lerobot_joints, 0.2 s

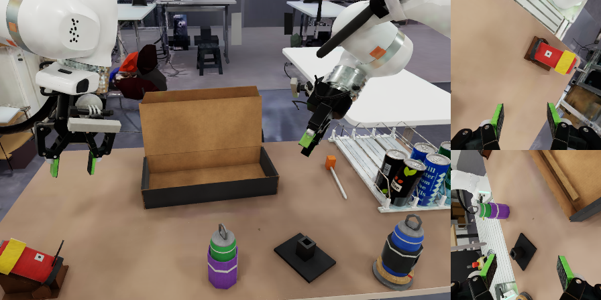R joints -8 16 16 -103 35 90 -57, 494 -190 163, -45 58 -68, 64 -32 -70, 84. L joints -39 -14 17 -124 14 93 122, 395 313 201, -19 26 -95, -50 81 32, 60. Camera -149 53 564, 85 -7 -52, -8 -100 0
{"right_j1.pos": -8.5, "right_j2.pos": 15.6, "right_j3.pos": 16.1, "right_j4.pos": -102.9, "right_j5.pos": 35.4, "right_j6.pos": 90.3, "right_j7.pos": -57.4, "right_grip.pos": 100, "left_j1.pos": -39.2, "left_j2.pos": -13.8, "left_j3.pos": 17.3, "left_j4.pos": -124.1, "left_j5.pos": 13.6, "left_j6.pos": 92.8, "left_j7.pos": 122.2, "left_grip.pos": 71}

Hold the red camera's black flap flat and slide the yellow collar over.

{"right_j1.pos": -9.0, "right_j2.pos": 12.5, "right_j3.pos": 14.9, "right_j4.pos": -105.7, "right_j5.pos": 35.8, "right_j6.pos": 88.4, "right_j7.pos": -49.4, "right_grip.pos": 99, "left_j1.pos": -40.9, "left_j2.pos": -15.9, "left_j3.pos": 14.4, "left_j4.pos": -127.9, "left_j5.pos": 18.0, "left_j6.pos": 91.4, "left_j7.pos": 123.2, "left_grip.pos": 71}
